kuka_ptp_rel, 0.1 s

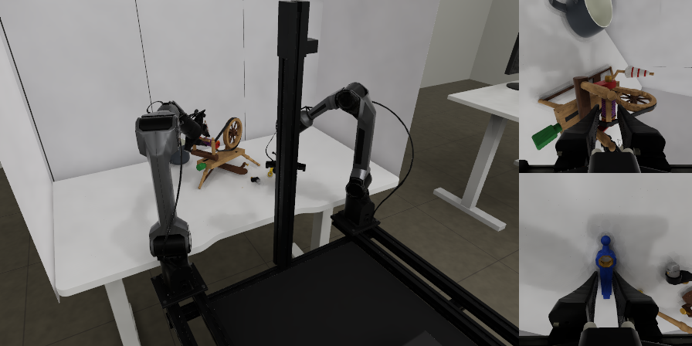R joints 35 94 -48 -15 44 -99, 251 -183 15, 14 -10 -98, 59 80 0, 22. L joints -23 100 -81 -38 41 -33, 418 64 168, 41 -59 -70, 40 -57 72, 29. Camera -711 420 705, 77 -40 -50, -46 -89 0

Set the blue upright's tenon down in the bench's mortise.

R: GRIP(5.6)
L: GRIP(29.7)
